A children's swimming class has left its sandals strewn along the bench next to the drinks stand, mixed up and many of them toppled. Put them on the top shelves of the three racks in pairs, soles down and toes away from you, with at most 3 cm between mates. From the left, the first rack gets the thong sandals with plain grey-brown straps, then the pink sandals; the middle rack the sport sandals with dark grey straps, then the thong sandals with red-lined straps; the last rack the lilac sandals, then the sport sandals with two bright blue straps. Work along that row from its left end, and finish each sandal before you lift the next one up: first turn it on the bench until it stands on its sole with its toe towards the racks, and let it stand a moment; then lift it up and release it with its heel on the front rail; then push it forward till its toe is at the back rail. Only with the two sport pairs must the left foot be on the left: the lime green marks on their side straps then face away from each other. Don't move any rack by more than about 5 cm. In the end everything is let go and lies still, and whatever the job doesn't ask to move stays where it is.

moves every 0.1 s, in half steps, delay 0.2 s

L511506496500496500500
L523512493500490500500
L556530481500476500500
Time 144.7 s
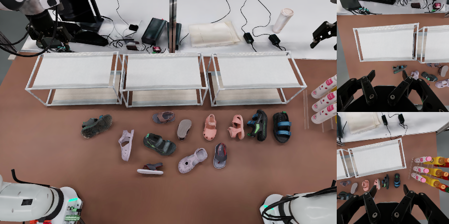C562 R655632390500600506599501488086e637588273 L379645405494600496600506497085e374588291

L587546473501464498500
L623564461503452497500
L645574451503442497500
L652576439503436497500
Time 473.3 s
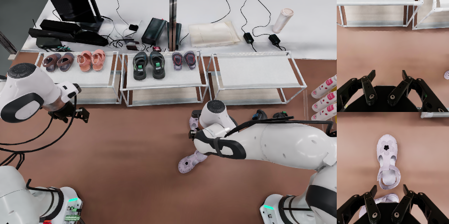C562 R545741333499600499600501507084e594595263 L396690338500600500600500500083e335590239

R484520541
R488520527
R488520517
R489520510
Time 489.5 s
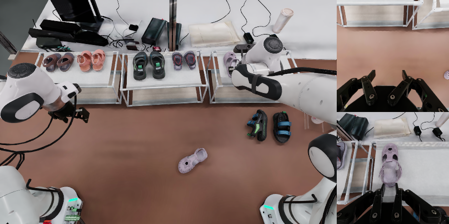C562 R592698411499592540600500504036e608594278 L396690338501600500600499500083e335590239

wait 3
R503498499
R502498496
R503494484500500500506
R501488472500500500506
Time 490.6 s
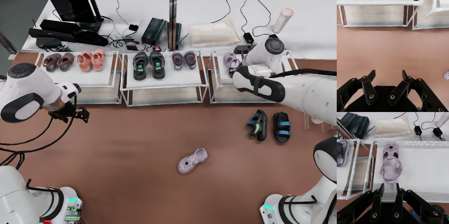C562 R593695407499592540600498506044e612591273 L396690338501600500600499500083e335590239

R447506360486444502508
R435528352483426499505
R427544354483414494510
R424548356484410493505
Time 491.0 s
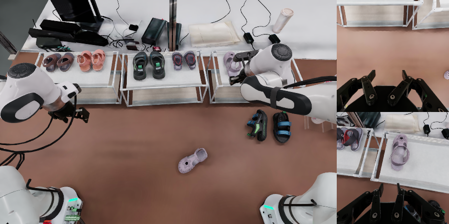C562 R586694388490594534596500530052e624586265 L396690338501600500600499500083e335590239

R422550362486410492510
R418548365487410490505
R419546367489410491510
R419546367490412489505
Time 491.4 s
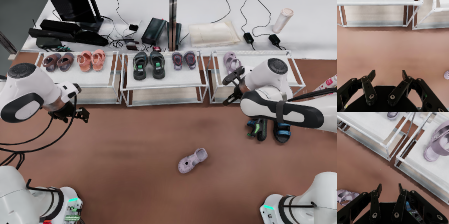C562 R575704366483597518570499571062e630584262 L396690338501600500600499500083e335590239

R420546370490412487510
R420546370493412486505
R421546373496412485510
R422548375497412483505
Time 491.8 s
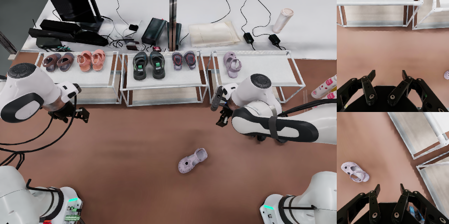C562 R563713344485599505528500596072e629584260 L396690338501600500600499500083e335590239

R427552380499414482509
R429556385505414480505
R439554407506424481507
R448554426511432481500
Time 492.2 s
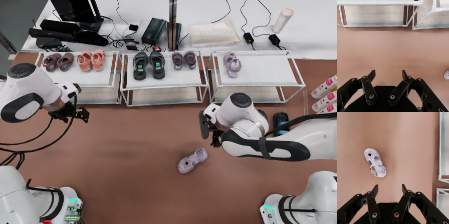C562 R551720322490599497481502598081e625584259 L396690338501600500600499500083e335590239

R463542460511450485500
R474534484512466488500
R485522509510480491500
R492514523510490493500
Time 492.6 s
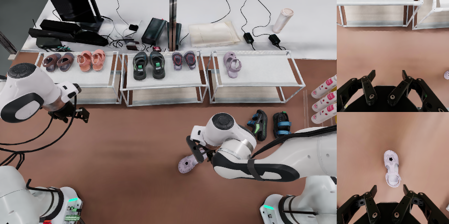C562 R544726307498600496453503588084e620585257 L396690338501600500600499500083e335590239

R493508530511496496500
R492506532510498498500
R493506530510500498500
R493506530508500497500
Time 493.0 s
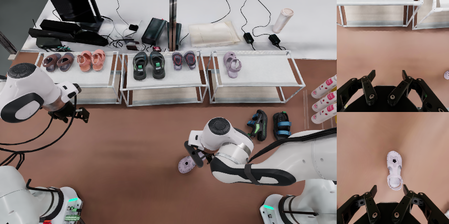C562 R544727307499600496449503586084e618585256 L396690338501600500600499500083e335590239

R497506527506502496500
R496506523506502496500
R496504518503502497500
R496502509
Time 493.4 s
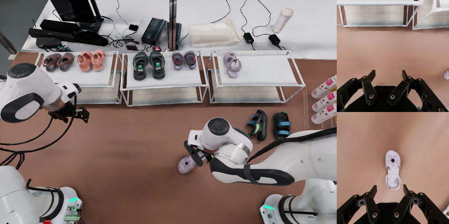C562 R543727309499600499448501585084e616585257 L396690338501600500600499500083e335590239

hold
R499498497
R501496494
R501496494
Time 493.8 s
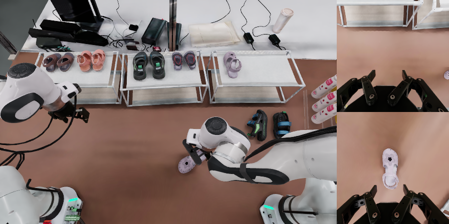C562 R543728311501600500448500585084e614586257 L396690338501600500600499500083e335590239

R502496495
R502496495
R502496495
R502496495
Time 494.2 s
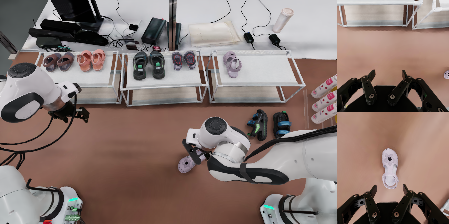C562 R543728311500600500449500586084e614586257 L396690338501600500600499500083e335590239

R502496495
R502496495
R502496495
R502496495
R502496495
R502498495
R502498495
R502498495
R502500496
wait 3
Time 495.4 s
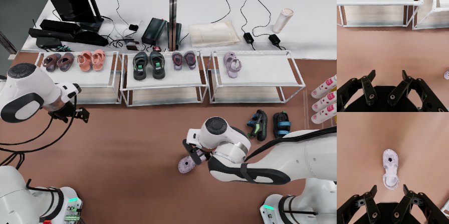C562 R543727310500600500449500586084e615585257 L396690338501600500600499500083e335590239

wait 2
R506510505
R512518508
R524540515502502501500
R531560523
R527578523
R519592526
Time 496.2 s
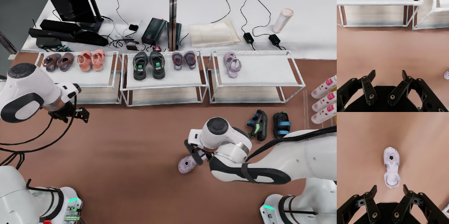C562 R546730310500600499450501587084e614586257 L396690338501600500600499500083e335590239

R502586521
R485578515506496496500
R470560508506496496500
R460542502503496497500
